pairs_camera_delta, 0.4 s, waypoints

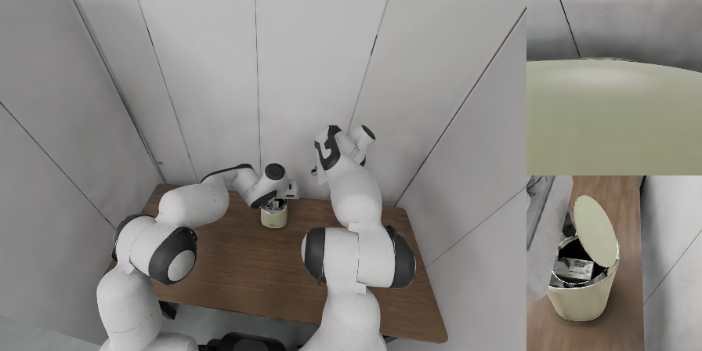R 219 -14 1005, -51 48 72, 8 -80 59, 0. L 57 99 1055, 6 40 91, 100 3 -8, 53. Camera 1019, -1 -69 -73

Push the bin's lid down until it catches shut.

R: position x=+0 y=+0 z=+0 rotation rx=-0.1 ry=+0.0 rz=+0.0 | L: position x=-48 y=-5 z=-56 rotation rx=-3.9 ry=-6.4 rz=-6.8 grip=-1
